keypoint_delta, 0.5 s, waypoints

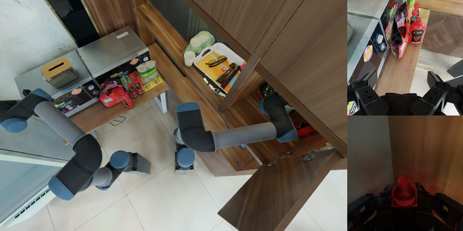R 719 669 266, 89 34 -30, -31 0 -95, 34. L -707 884 421, 41 79 46, 74 1 -67, 85. Camera 1312, 0 93 37, 100 0 0

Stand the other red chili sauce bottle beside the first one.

R461478485490500471512500536 L500500500500500500500500500
